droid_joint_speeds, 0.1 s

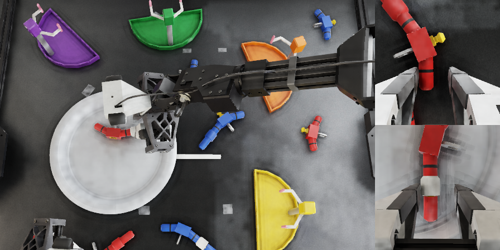R joints -10 35 0 17 28 -31, 65 103 22, -7 49 -87, 99 14 0, 33. L joints -52 7 52 66 24 -110, -203 202 18, -3 -50 -86, -100 4 1, 29. Camera -160 2 802, 28 0 -96, 0 -100 0

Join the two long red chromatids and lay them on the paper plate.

[-0.02, 0.00, 0.01, 0.02, 0.00, -0.03, 0.50, -0.01, -0.01, 0.00, -0.01, 0.00, 0.00, 0.57]
